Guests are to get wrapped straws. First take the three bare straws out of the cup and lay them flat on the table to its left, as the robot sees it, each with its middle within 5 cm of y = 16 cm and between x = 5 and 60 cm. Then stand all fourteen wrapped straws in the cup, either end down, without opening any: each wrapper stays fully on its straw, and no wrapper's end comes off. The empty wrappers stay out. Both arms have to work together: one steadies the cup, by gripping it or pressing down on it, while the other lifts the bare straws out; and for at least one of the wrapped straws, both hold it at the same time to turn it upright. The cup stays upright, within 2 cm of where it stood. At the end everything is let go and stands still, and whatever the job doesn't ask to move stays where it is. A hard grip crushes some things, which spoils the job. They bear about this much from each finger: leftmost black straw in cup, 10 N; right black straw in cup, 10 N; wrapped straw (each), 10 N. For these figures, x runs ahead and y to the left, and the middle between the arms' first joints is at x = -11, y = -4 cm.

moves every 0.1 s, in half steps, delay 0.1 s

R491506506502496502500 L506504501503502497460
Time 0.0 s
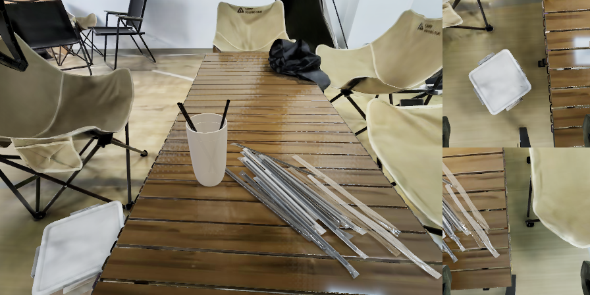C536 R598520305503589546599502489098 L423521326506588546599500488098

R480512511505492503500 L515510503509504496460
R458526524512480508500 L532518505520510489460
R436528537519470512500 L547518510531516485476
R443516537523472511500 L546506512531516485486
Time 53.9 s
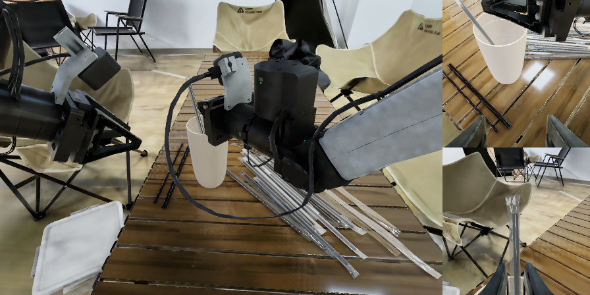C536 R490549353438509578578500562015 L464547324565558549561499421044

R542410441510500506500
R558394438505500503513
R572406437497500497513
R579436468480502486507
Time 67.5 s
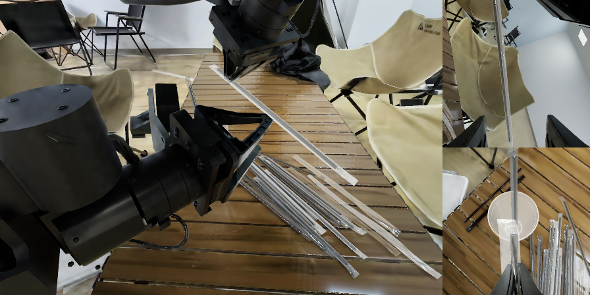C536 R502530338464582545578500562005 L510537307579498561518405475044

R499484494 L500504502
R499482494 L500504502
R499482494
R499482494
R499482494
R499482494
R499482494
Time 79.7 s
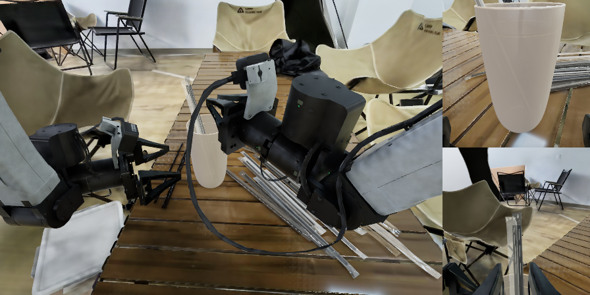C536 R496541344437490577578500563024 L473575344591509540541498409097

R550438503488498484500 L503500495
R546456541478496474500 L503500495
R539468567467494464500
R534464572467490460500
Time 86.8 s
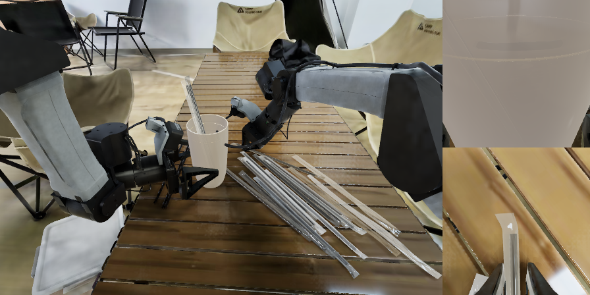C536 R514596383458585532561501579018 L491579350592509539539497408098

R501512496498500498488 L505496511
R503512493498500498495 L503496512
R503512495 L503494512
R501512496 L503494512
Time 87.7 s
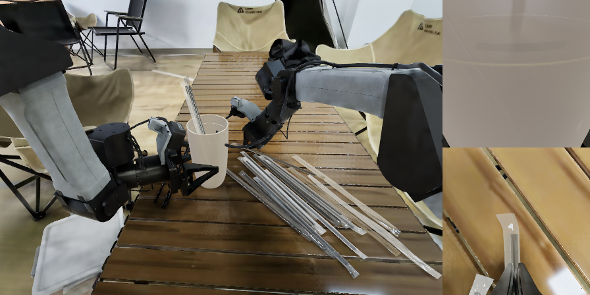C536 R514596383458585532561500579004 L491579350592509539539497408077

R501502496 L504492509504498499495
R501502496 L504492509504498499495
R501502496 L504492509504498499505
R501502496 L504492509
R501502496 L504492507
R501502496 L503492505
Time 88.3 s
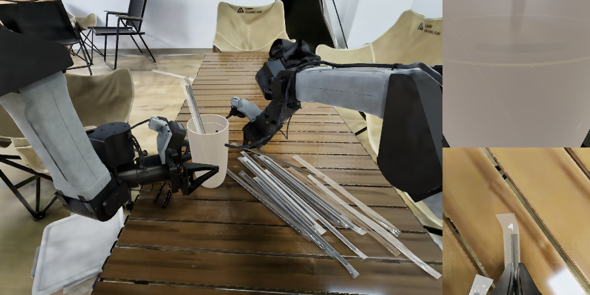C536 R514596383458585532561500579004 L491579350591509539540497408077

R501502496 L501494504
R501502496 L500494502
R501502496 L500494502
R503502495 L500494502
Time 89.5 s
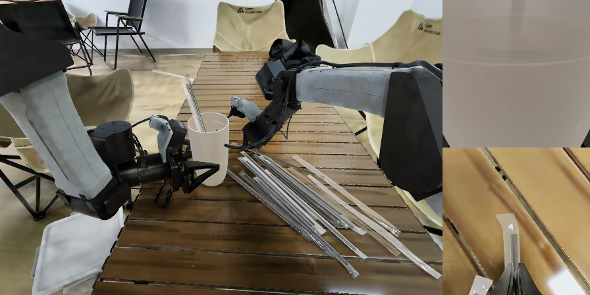C536 R514596383458584533561500579004 L492579351591509540540498408077

R501502496
R501490496500500500500 L500498498
R500476498502500500500 L500500498
R498448502507500503500
R497418507511500504500
R497410507513500505500
R496382509518500506500
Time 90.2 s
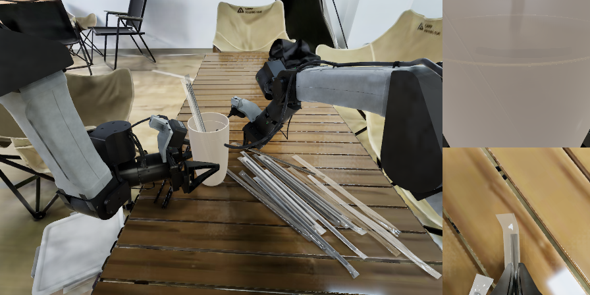C536 R514595383458584533561500579004 L492579351591509540540498408077

R494362511523500509500
R495354513525500511500
R490356502525500513500
R487360495524502517500
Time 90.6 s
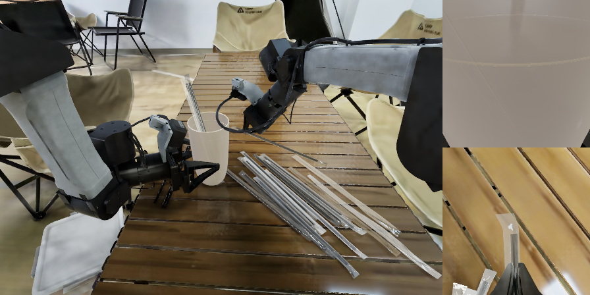C536 R514581384455581539561496579004 L492578351591508540540498408077

R483364487525502521500
R479382497523502521500
R472376496524502525500
R469372490525502529500
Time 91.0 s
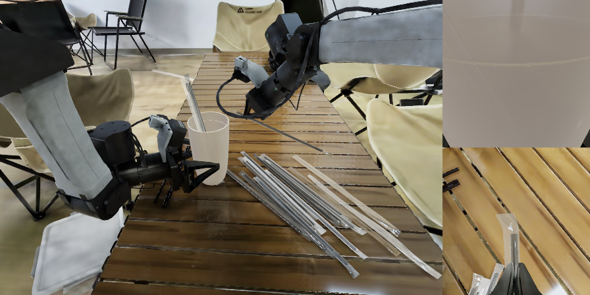C536 R513569381452576545562493578004 L492578351591508540540498408077

R469366480524504534500
R470374486523502530500
R467362491528502533500
R469360488530504534500
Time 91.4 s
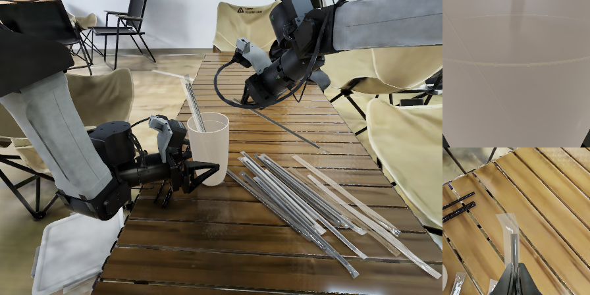C536 R511558377447568550565494576004 L492579351591508540540498408077

R471360478529504537500
R472374486527502531500
R471362488532502534500
R472360486535504537500
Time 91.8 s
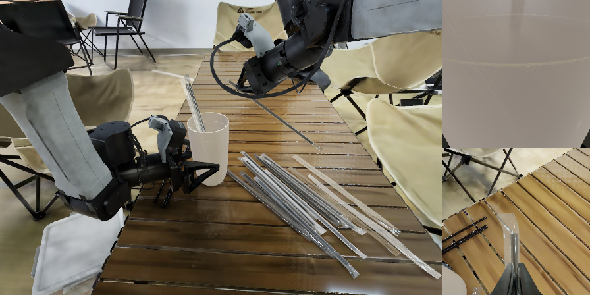C536 R508547374441558557567495574004 L492579351591508540540498408077

R477368480533504538500
R475354479540504542500
R475342481547506545500
R483364487541506538500
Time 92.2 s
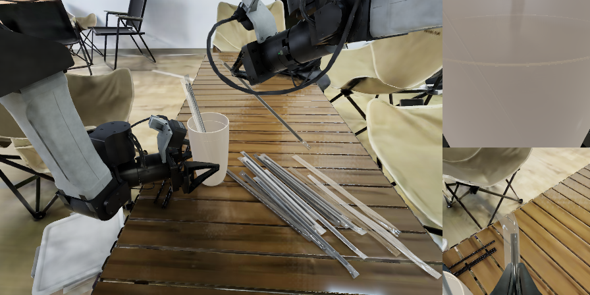C536 R505537370436544563569496572004 L492579351591508540540498408077

R483358487546508539500
R487352487548510543500
R489348480551510546500
R489334476556510549500
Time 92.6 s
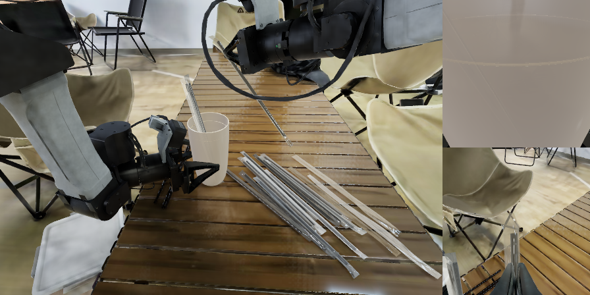C536 R501527367433525570571496570004 L492579351591508540540498408077

R497352484546510541500
R500350480546510543500
R503348475549512544500
R501344467552512548500
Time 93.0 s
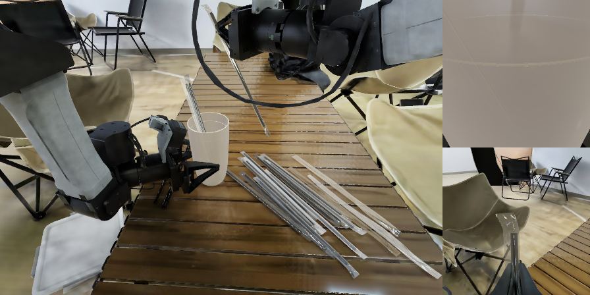C536 R498516366433502574574495567004 L492579351591508540540498408077

R500336461554512551500
R503332460557512553500
R508340461555512553500
R509362467548512549500
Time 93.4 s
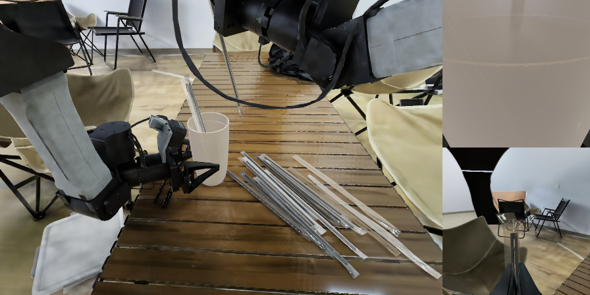C536 R495499361438474574577495563004 L492579351591508540540498408077

R508382474541510544500
R497436486523506528500
R489478494507504515500
R482508502497500505500
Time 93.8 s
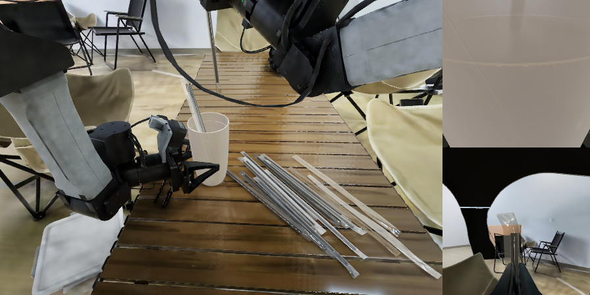C536 R493489358445455570580497560004 L492579351591508540540498408077

R486510503
R487516507494500501500
R487520507494500499500
R484524510491500498500
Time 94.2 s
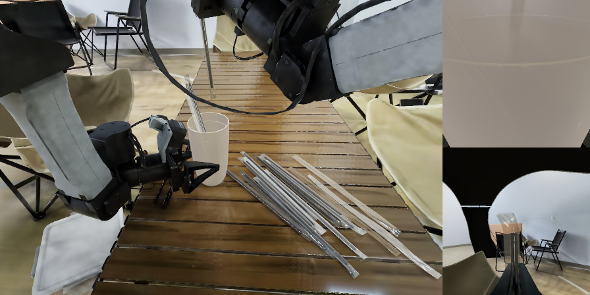C536 R490491357444456570579497561004 L492579351591508540540498408077

R482528510491500498500
R484528510491500498500
R488522509491500498500
R490518508491500498500
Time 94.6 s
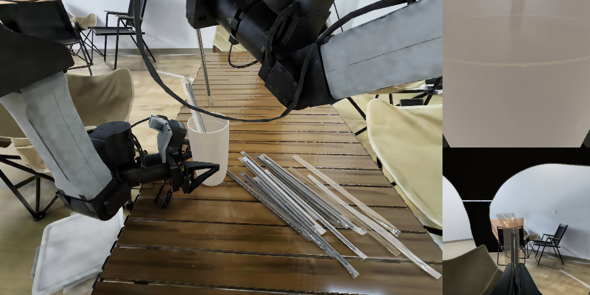C536 R488495358443459571579498562004 L492579351591508540540498408077

R492518508494500499500
R490518508494500499500
R491516506
R493512506
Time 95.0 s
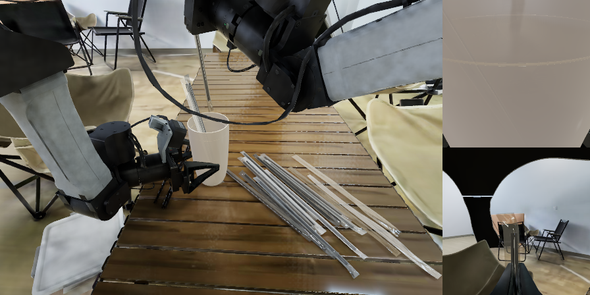C536 R487498358442462572578498562004 L492579351591508540540498408077

R497504505
R499504504
R499502506
R499502506
R499502504
R499502504
R499502504
R499502506
R499502506
R499502504
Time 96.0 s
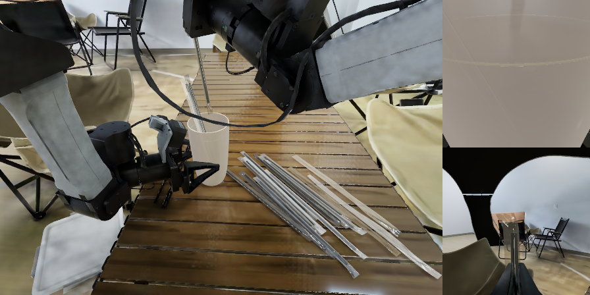C536 R486499358442463572578498562004 L492579351591508540540498408077

R499500504
hold
hold
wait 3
R500496502
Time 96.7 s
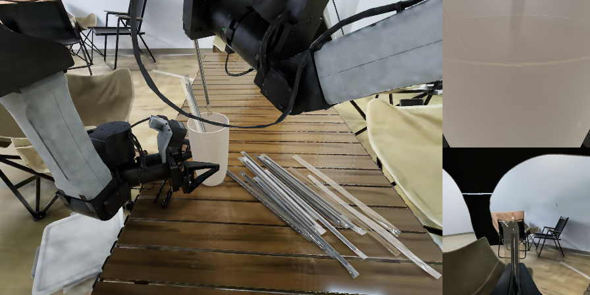C536 R486500359442464573578499562004 L492579351591508540540498408077

R500492500
R500490498
R500490498
R502504498
R503518497500500500500
R503548495
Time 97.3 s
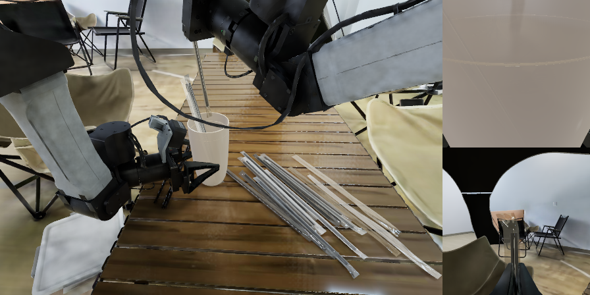C536 R486500359442464573578499562004 L492579351591508540540498408077

R505574493498500498500
R507578494
R507578492500500500500
R510568490504500501500
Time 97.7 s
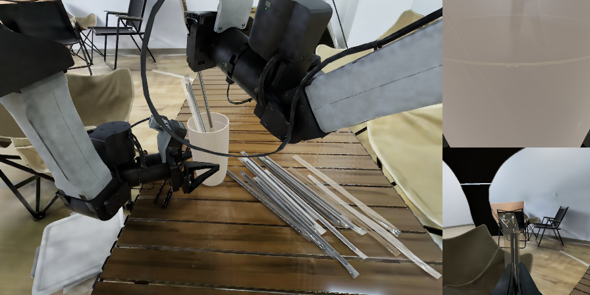C536 R486513359441469575579500562004 L492579351591508540540498408077

R511556487505500503500
R511556487507500505500
R510556488507500505500
R510552488508500507500
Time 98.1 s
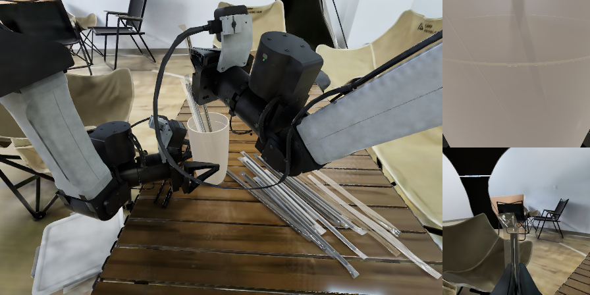C536 R486527358440472575579500562004 L492579351591508540540498408077

R510550490507500505500
R510540488510500506500
R510536488510500506500
R508524490510500506500
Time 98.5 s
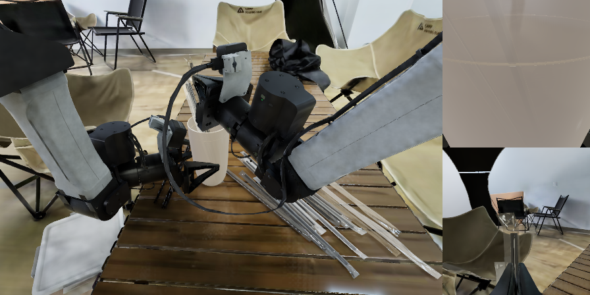C536 R487538358440473576579500562004 L492579351591508540540498408077

R508514490510500506500
R508496490510500506500
R508488490509500504500
R506488490507500503511
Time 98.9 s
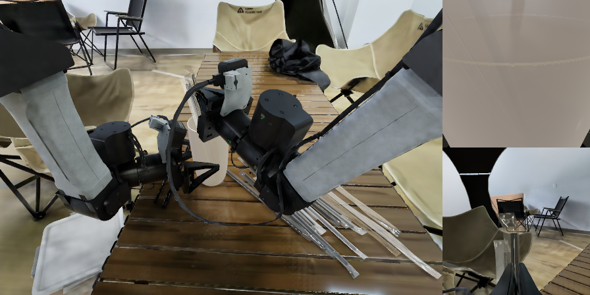C536 R487542357441470575579500562004 L492579351591508540540498408077

R507492492505500503511
R507494492505500503507
R507494492
R507494492
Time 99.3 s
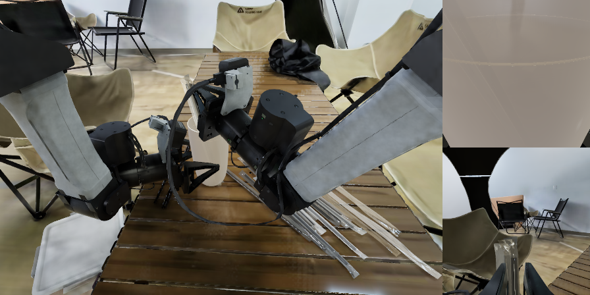C536 R487541357441470575579500562014 L492579351591508540540498408077

R505496493
R505496493
R505496493
R513486483
R521478473
R542446448
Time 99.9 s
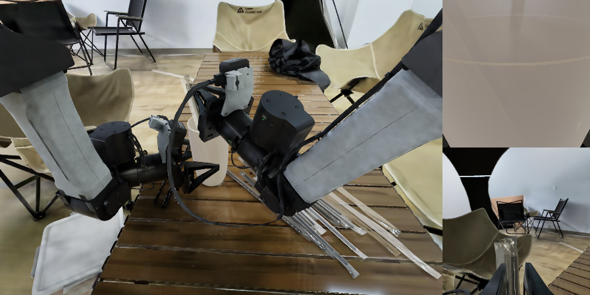C536 R488542357441470575579500562014 L492579351591509540540498408077

R557406426507500503500 L500496502
R570382419502500502535 L500494502
R573372422498500498535 L500494502
R558418458483502487519 L500494502
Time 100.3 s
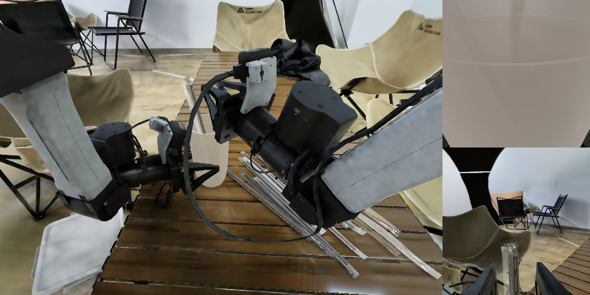C536 R496534347440473576579500562039 L492579351591509540540497408077

R543476492466504477500 L500494502
R529526518454504469500 L500494502
R525552531447504463500 L500494502
R527538529447502465500 L500494502
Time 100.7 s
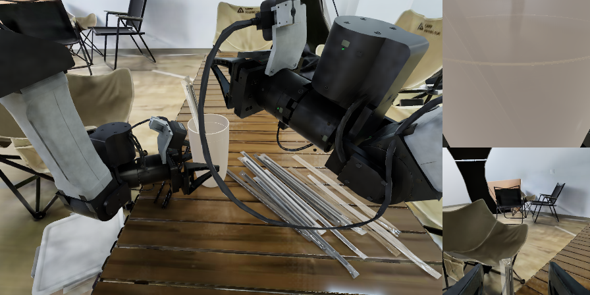C536 R501526344440488579580501560049 L492579351591509540540497408077

R529520522450502468500 L500494502
R532510515452502470500 L500494502
R531514510450500468500 L500496502
R533520509450500468500 L500496502
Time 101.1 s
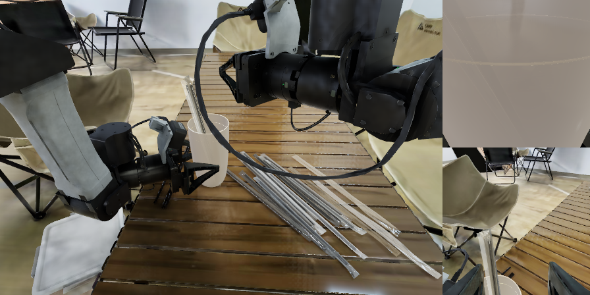C536 R504530349444517581582502557049 L492579351591509540540498408077

R534524507450500468500
R538536512448502467500
R538556516445502465500
R546578523443504464500
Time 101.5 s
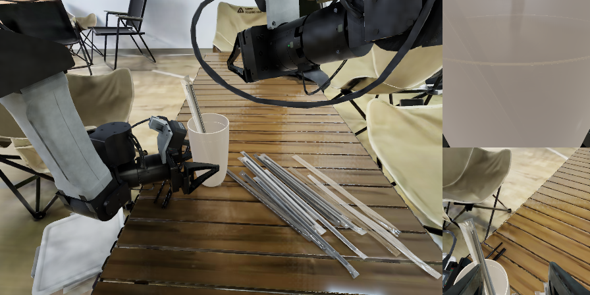C536 R508529353450541576584503554049 L492579351591509540540498408077

R552586523443506464500
R555586527446506467500
R557580528450506468500
R549562516462504476500
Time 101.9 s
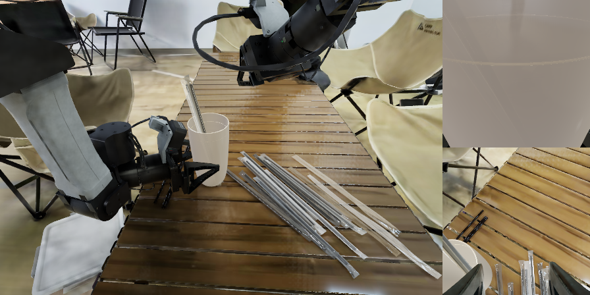C536 R514540361462567564587503548049 L492579351591509540540498408077

R547560516464504477500
R545562519464504477500
R540552524469504480500
R535570511469504480500
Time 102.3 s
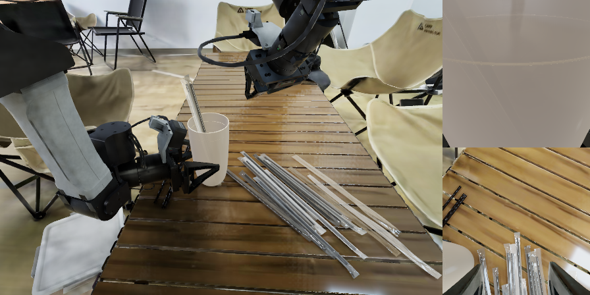C536 R518550367472580552589502545049 L492579351591509540540498408077

R528584496467500481500
R517590492469498480500
R513566493477498487500
R505566487479496488500
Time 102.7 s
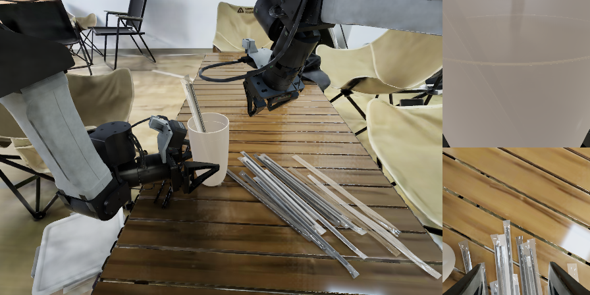C536 R520563369480589540590501543049 L492579351591509540540498408077

R498560484481494490500
R491562488486492491500
R489558486486492493500
R486552483489492494500
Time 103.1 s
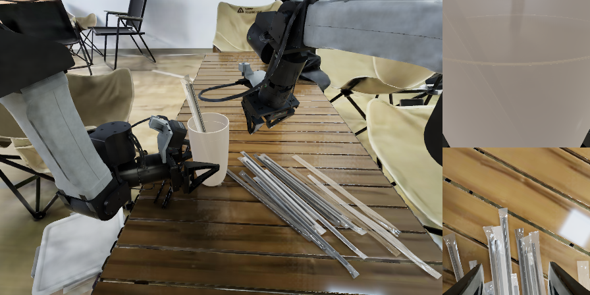C536 R520573368484593532590501543049 L492579351591509540540498408077

R486542485491492496500
R489534486491492496500
R491534488491492496500
R493532489493494495500
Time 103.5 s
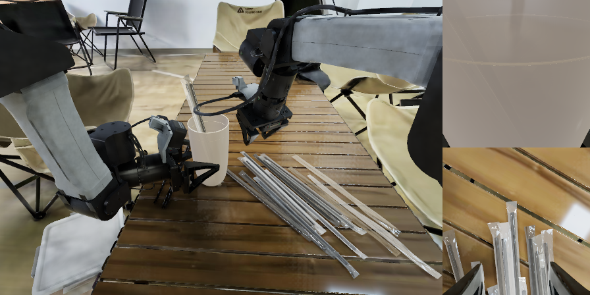C536 R518580366486595528589501545049 L492579351591509540540498408077

R493524489493494497500
R494510491496494499500
R496512491496494499500
R496516491496494499500
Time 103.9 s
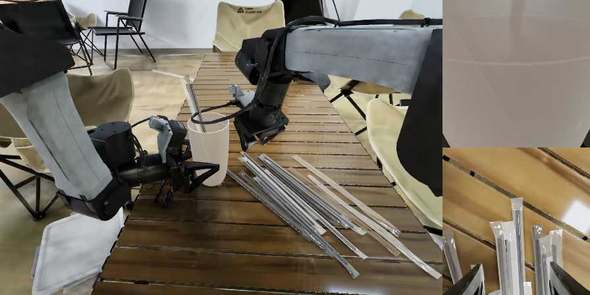C536 R517583365486596525589500546049 L492579351591509540540498408077

R493520489495494497500
R494518491495494497500
R496518491495494497500
R499514494496496499500
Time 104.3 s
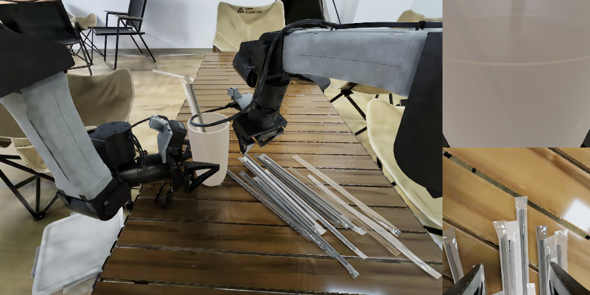C536 R516584365487596524588500547049 L492579351591509540540498408077

R501504496
R502502498
R502502498
R501502496
R502502498
R502502498
R502502498
R502502498
R502502498
R502502498
hold
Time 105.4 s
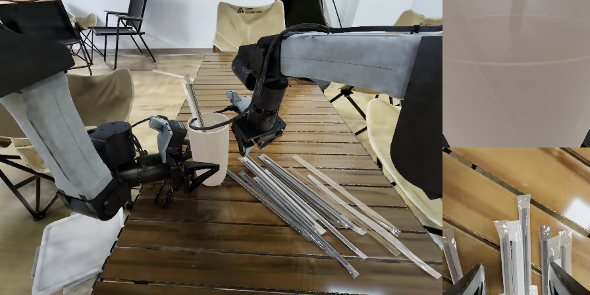C536 R515586364487596523588500547049 L492579351591509540540498408077

hold
hold
hold
hold
